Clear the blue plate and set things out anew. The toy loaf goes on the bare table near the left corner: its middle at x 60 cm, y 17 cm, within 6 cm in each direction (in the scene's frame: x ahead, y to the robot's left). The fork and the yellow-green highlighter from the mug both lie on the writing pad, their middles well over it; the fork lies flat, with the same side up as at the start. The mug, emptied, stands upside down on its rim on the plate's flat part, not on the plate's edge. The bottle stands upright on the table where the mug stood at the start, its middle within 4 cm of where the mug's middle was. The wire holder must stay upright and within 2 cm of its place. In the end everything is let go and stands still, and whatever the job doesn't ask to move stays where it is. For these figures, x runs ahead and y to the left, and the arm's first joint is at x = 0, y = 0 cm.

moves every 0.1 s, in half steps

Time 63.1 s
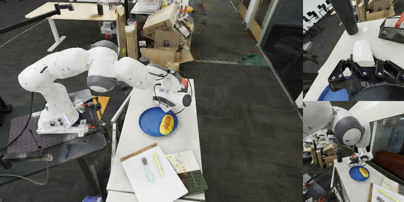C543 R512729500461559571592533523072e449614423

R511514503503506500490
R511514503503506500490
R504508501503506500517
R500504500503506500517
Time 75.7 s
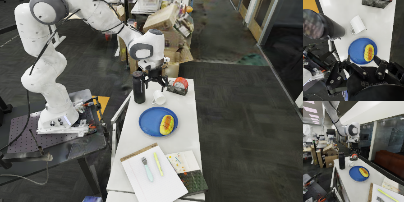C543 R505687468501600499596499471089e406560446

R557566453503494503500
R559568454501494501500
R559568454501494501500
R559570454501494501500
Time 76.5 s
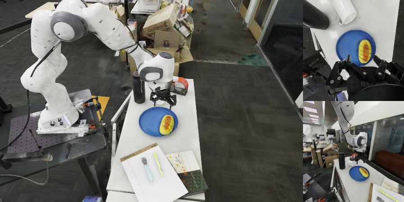C543 R517709452500600500595499470089e424571438

R547558468501494501500
R541548479501494501500
R536536488501494501500
R530528491499492501500
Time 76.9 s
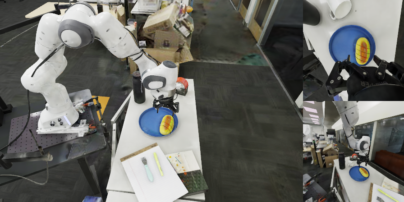C543 R520716448500600501595500470089e430576437

R526524495499492501500
R521520496499494501500
R520520497499494501500
R517518497499494501500
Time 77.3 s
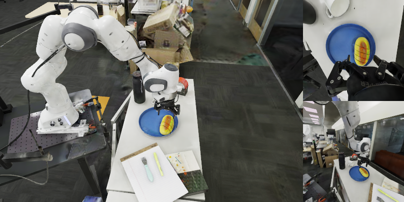C543 R522719447500600501595500470089e432579436

R517514497499494501500
R516514499499494501500
R514514500497494500500
R514510500497492500500
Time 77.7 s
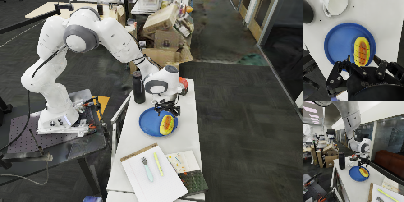C543 R523722446500600501596500470089e433580436

R513506502497494500500
R513502502499494501500
R511500500
R511498500
R511498500
R510498502
R510500502
R508500500
R508500500
R508500500
R510500502
R510500502
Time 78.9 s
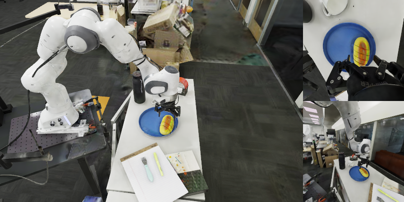C543 R523722446500600501596500471089e434581436

R508500500
R506500500
R504498499
R504498499
R504498501
R504498501
R504498501
R503498500
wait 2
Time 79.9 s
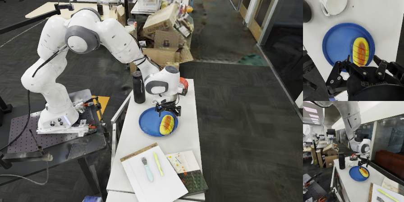C543 R524722446501600500596499472089e434581436

hold
hold
hold
hold
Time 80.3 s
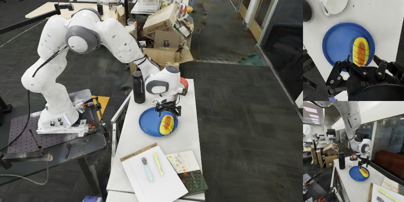C543 R524722446500600500596500473089e434581436

hold
hold
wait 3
R501516501
R501530501
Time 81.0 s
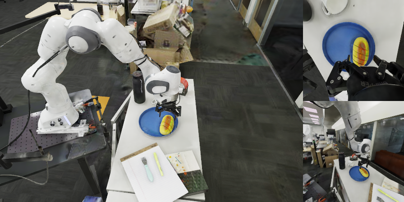C543 R524723446499600500596501473089e435582437

R504546501
R507558502500498497500
R511562500
R514564500
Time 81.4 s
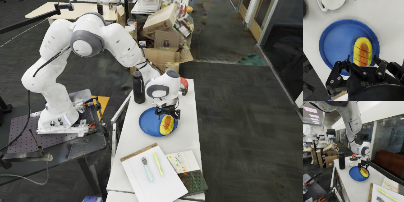C543 R523729446498600500596502473089e438585437

R514554500
R514546500
R514528500
R514514500
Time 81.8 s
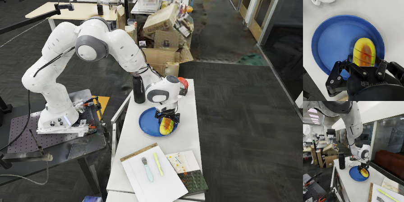C543 R523737446497600500597503474089e441590437

R513506502500498494460
R511502500500498494460
R508504500499498496460
R497510503500498497460
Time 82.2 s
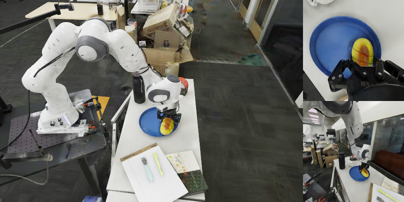C543 R526736446499600500597501474072e441590437

R494514503501498499460
R494514503501498499460
R491498503501498499460
R489482503
R481442510
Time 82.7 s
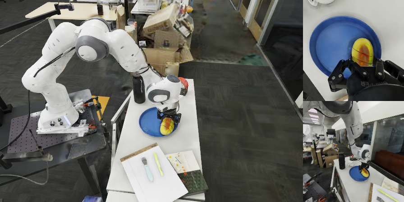C543 R526736446499600500597501475072e441589437

R474402519
R470382555500498500490
R465378587500496500490e432414539
R462398604
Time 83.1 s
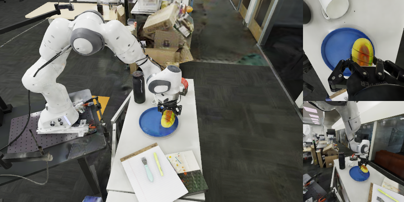C543 R526725451500600500597500477072e437584438

R462422607500498500490
R466442600
R469452591500500500490
R473454584
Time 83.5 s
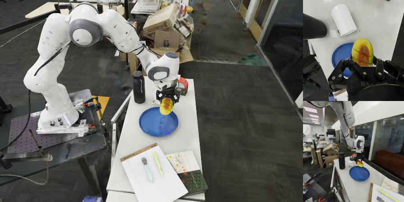C543 R524715470500600499598500482072e433579446

R476454585501502501490
R478452586500502500490
R483450589501500499490
R485450590
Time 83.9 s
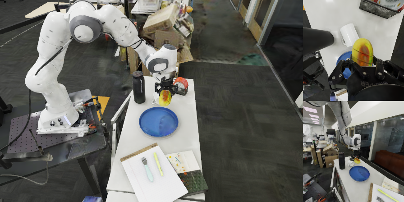C543 R522711481500600500599500484072e431577450

R485452590500500500490
R485454590500498500490
R485456590
R482462590500496500490
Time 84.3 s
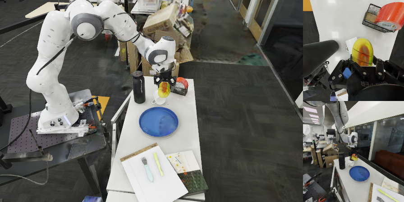C543 R520706497499600500599501489072e430577455

R479466590500496500490
R479468590500494500490
R473484587500494500490e490498535
R469498586500494497490e491502537
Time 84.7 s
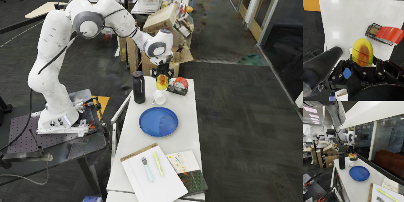C543 R517703511499600500600501495072e429577459

R465510584500494497490
R462524581501496499490
R462534576501498499490
R465540573500498497490
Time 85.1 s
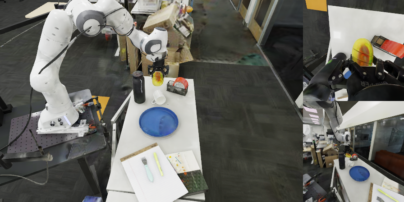C543 R509706523498600499600502501072e428578465

R468546573
R468548573
R468550573503502494490
R469550572503502494490
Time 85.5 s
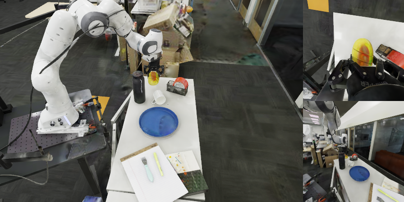C543 R502713534497600499600503503072e429581470

R468552570503502494490
R468552570502502493490
R469558566502502493490
R474562562502502493490
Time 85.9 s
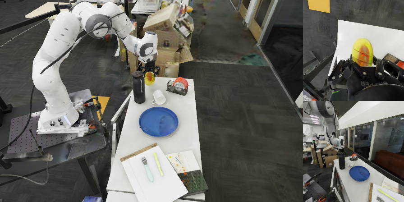C543 R495721544497600499600503505072e430585475

R479562553503504494490
R491560539503504494490
R500554528503504494490e508536531
R508544520503506494490e507530524
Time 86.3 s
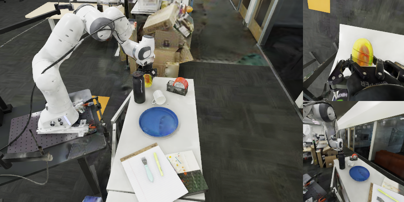C543 R491730549497600499600503506072e432591480

R510536516503506494490
R508528514503506494490
R508522514504506496490
R507520513504506496490
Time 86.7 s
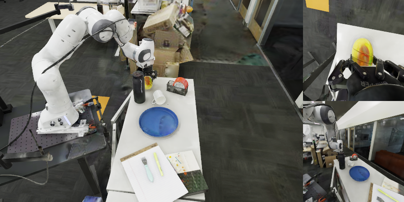C543 R491734549498600498600502506072e433594483

R507516513504506496490
R507516510504506496490
R507516510504506496490
R507516510504506496490
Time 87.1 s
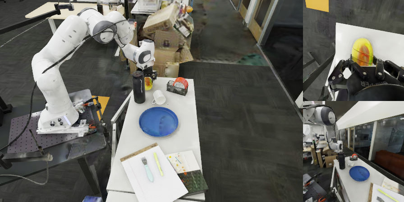C543 R491736549498600499600502506072e433595483

R507512510504506496490
R504512510504506496490
R504512510503506497490
R503512509503506497490
R503512509503506497490
R501512507503506497490
R501512507503506497490
R501512507503506497490
R501512507503506497490
R501512507503506497490
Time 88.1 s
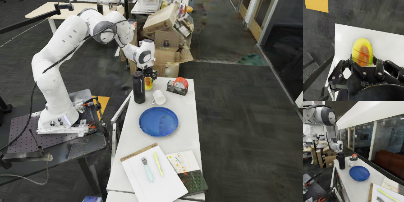C543 R492737550498600499600502505072e433595483

R501512507
R501512504
R499510501
R500510500
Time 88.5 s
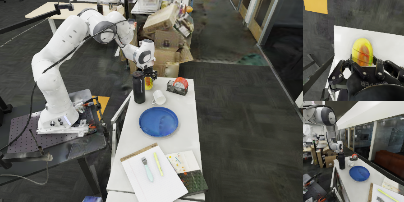C543 R492737551499600500600501503072e433596483

R499510499
R500506500499500499517
R500500500499500499517
R500484500499500499517
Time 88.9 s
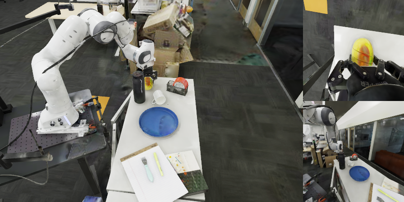C543 R492737551499600500600501503078e433596484

R503466500501500499511
R506440497
R506420494499498499500
R512402466490494501500
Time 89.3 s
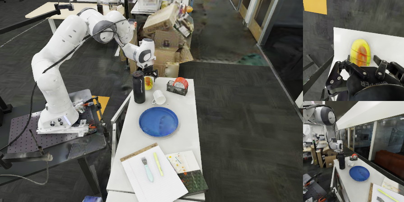C543 R493735552500600500600500503089e433595483

R516390437479490504500
R527402413470486507500
R535420399466484508500
R537440394466482508500
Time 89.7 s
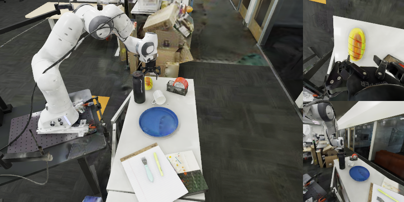C543 R498723542498599486600502507089e430590481

R538452396466482508500
R538456399467480509500
R538456402466480511500
R540458406466480511500
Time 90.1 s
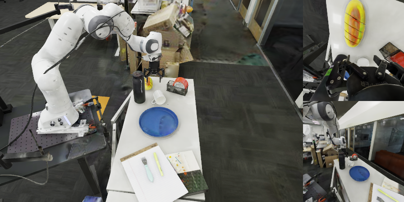C543 R504719527497595470599507513089e431590481

R542462409466482511500
R541466416467482509500
R529474438474486508500e501512513
R526480447479486507500
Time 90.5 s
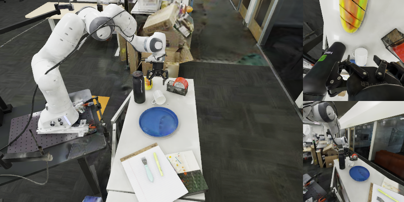C543 R509716515496590456598512517089e432592481

R522484454480486508500
R520484455480488508500
R518486458483490508500
R518486463484490507500
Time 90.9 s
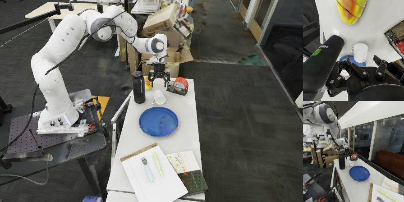C543 R512716509497586449597515519089e433594483

R515486469487490507500
R510484473490492507500
R507488479493494507500
R506492483494494506500
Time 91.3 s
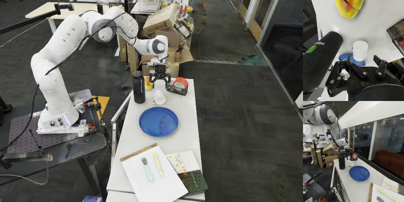C543 R513717507497584446596516520089e433596484

R504498485494494506500
R504496487494494506500
R502492490496494504500
R503488492497494506500
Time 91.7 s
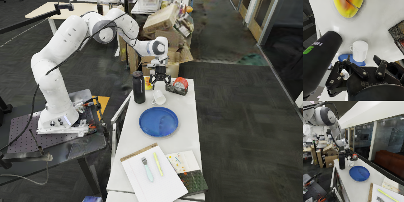C543 R514718506497583444596517521089e434597484

R502484493497496506500
R502482493497496506500
R502482493497496506500
R500484492497496506500
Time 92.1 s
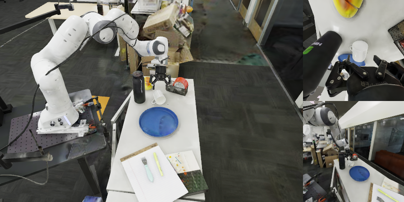C543 R514718506497583444596517521089e434598484

R500484492497496506500
R500484492497496506500
R500482492497496506500
R500482492497496506500
R500482492497496506500
R499482490497496506500
R499484490497496506500
R499486493
R499486493
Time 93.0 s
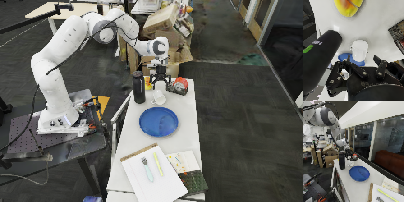C543 R514718505497583444596518521089e434598484

R499486493
R496502490
R495516486
R493532482
R493544479
R493552479
